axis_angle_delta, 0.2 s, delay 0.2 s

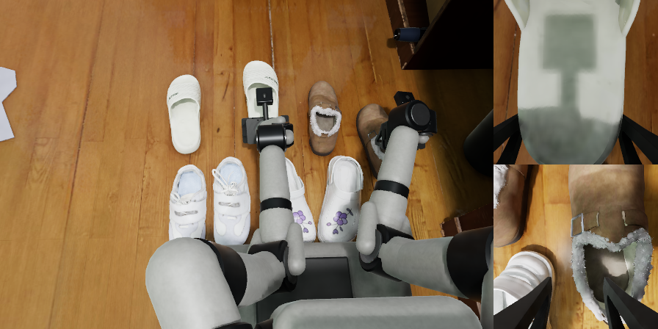R 466 -270 119, 25 16 -95, -1 -99 -17, 45. L 539 52 82, 57 -2 -82, 3 -100 5, 79. Camera 50 128 988, 38 -2 -92, -3 -100 1

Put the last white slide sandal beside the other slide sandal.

right position: 0.0 0.0 0.0; rotation: 0.53 -0.72 0.44 0.1; gripper: 4.6
left position: -0.1 11.1 -2.6; rotation: 0.60 0.80 -0.08 4.2; gripper: 3.9
